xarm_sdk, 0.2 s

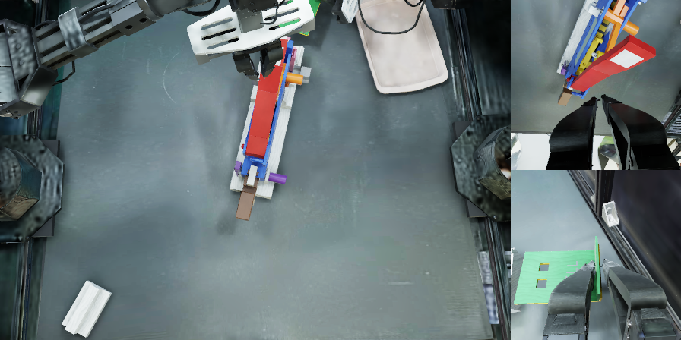R 362 -117 75, 33 80 -50, 92 -38 0, 4. L 93 -8 270, -6 -10 -99, 25 -97 8, 0. Camera -199 8 874, 24 0 -97, -4 -100 -1
right.set_servo_cartesian([362.5, -116.7, 74.9, -179.7, -60.1, 67.4])
right.set_gripper_position(53)
left.set_servo_cartesian([93.4, -7.6, 270.2, 175.4, 4.5, 14.1])
left.set_gripper_position(0)

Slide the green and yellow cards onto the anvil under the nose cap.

right.set_servo_cartesian([351.5, -93.1, 77.5, -181.0, -61.4, 74.0])
right.set_gripper_position(0)
left.set_servo_cartesian([114.2, -15.9, 285.8, 170.7, 10.6, 14.2])
